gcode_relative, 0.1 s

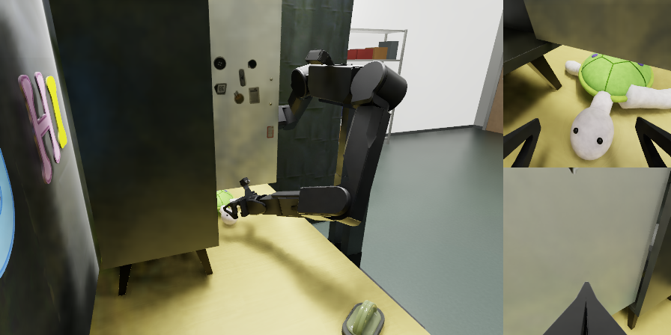R 308 -264 342, 48 88 0, 88 -48 -1, 0. L 370 -101 101, 49 -81 -31, -86 -51 -1, 95. Camera 676 933 651, -32 -88 -34, -94 35 0

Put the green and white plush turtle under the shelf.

T2 G91 G1 X-0.3 Y0.2 Z1.1 A0.0 B0.0 C0.0 S96.3
